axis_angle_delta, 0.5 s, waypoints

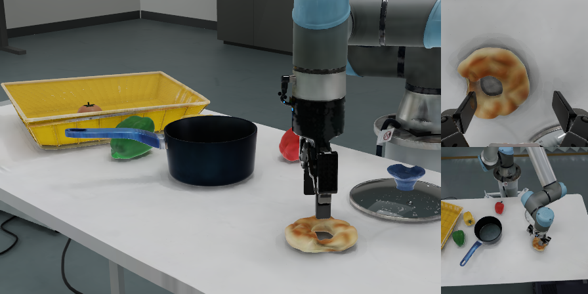R 460 478 46, -1 1 -100, -17 -98 -1, 88. Camera 835 1411 479, -23 -92 -32, -97 24 -1

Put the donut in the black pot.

position: 0.0 0.0 -0.5; rotation: -0.88 -0.17 0.44 0.1; gripper: 6.2
